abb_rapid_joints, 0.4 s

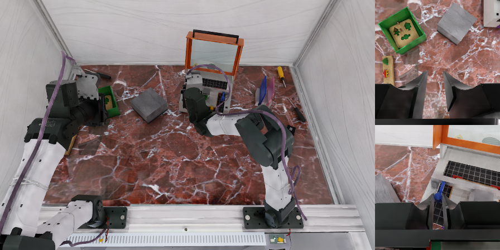R joints 39 119 67 36 31 8, 480 -15 108, 96 13 -24, 14 -99 0, 14. L joints -3 58 58 -38 6 5, 295 280 232, 77 -14 -62, -17 -98 0, 28. Camera -120 2 857, 51 -1 -86, 0 -100 1
T_ROB_R: MoveAbsJ [39.2,119.3,67.5,36.1,30.7,8.1], vmax, fine, tool0;
T_ROB_R: g_MoveTo 14.1;
T_ROB_L: MoveAbsJ [-3.2,58.4,57.5,-37.6,5.7,4.5], vmax, fine, tool0;
T_ROB_L: g_MoveTo 27.7;

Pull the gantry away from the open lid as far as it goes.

T_ROB_R: MoveAbsJ [39.2,118.7,67.0,35.6,30.4,7.9], vmax, fine, tool0;
T_ROB_R: g_MoveTo 28.4;
T_ROB_L: g_MoveTo 28.1;
